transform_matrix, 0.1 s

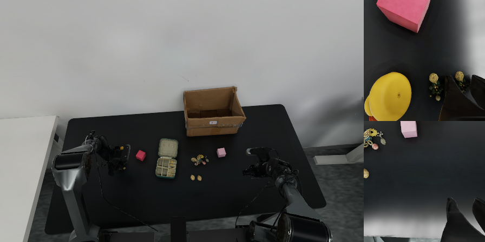R 240 -340 150, 30 2 -96, 5 -100 0, 26. L 345 262 14, -10 -27 -96, -99 9 8, 25. Camera -80 -5 1050, 55 -4 -83, -5 -100 1
right matrix: 0.954 0.049 0.296 0.240 0.046 -0.999 0.017 -0.340 0.296 -0.003 -0.955 0.150; gripper: 0.026
left matrix: -0.064 -0.993 -0.100 0.345 -0.959 0.089 -0.270 0.262 0.277 0.079 -0.958 0.014; gripper: 0.025

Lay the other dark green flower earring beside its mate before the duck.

right matrix: 0.954 0.050 0.294 0.240 0.047 -0.999 0.016 -0.340 0.295 -0.001 -0.956 0.150; gripper: 0.025
left matrix: -0.066 -0.994 -0.089 0.346 -0.960 0.088 -0.267 0.263 0.273 0.068 -0.960 0.015; gripper: 0.024
